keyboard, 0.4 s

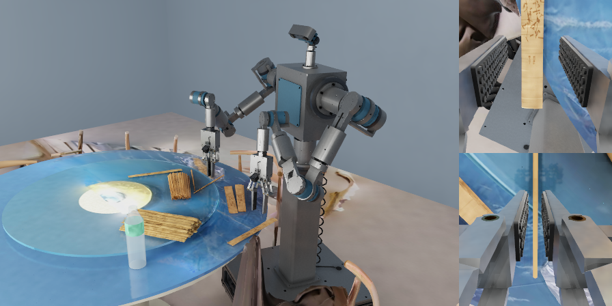R -88 798 1905, 0 100 -1, -84 0 55, 11. L 117 796 1544, -4 99 -15, -72 7 69, 44. Camera 850, 0 34 94, 100 0 0

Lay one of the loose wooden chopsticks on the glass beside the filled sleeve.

R> a1 f26 s2 z9 L> z2
